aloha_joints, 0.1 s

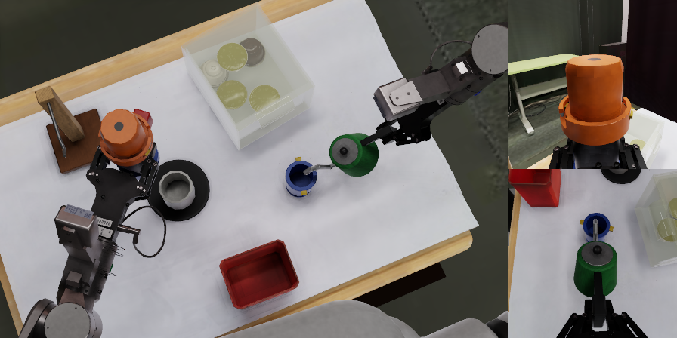R joints 11 70 -30 -87 12 -4 70, 334 -323 141, -1 53 -85, 100 -1 -1, 15. L joints 1 44 45 -107 -29 -15 6, 429 57 261, 77 -64 0, -64 -77 0, 48. Camera 97 9 1214, 24 -10 -97, -39 -92 0
[0.011, 0.766, 0.785, -1.859, -0.508, -0.269, 0.105, 0.68, 0.188, 1.218, -0.523, -1.522, 0.211, -0.075, 1.219, 0.21]

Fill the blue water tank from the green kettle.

[0.011, 0.766, 0.785, -1.859, -0.508, -0.269, 0.105, 0.48, 0.251, 1.250, -0.544, -1.722, 0.093, 0.162, 1.233, 0.00]
